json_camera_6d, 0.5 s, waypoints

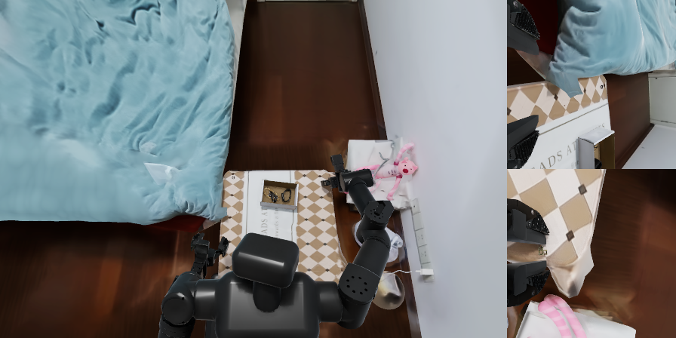R 397 67 1525, -8 5 100, 98 -20 9, 24. L -178 292 1294, 14 -49 86, 98 16 -8, 82. Camera 1445, -1 -41 -91
{"right": {"position": [0.397, 0.067, 1.525], "rotation": [-0.202, -0.979, 0.033, 0.976, -0.198, 0.087], "gripper": 0.024}, "left": {"position": [-0.178, 0.292, 1.294], "rotation": [0.097, -0.856, -0.508, 0.985, 0.156, -0.076], "gripper": 0.082}}

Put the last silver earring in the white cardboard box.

{"right": {"position": [0.396, 0.071, 1.530], "rotation": [-0.206, -0.978, 0.036, 0.975, -0.202, 0.088], "gripper": 0.025}, "left": {"position": [-0.178, 0.292, 1.294], "rotation": [0.097, -0.856, -0.508, 0.985, 0.156, -0.076], "gripper": 0.082}}
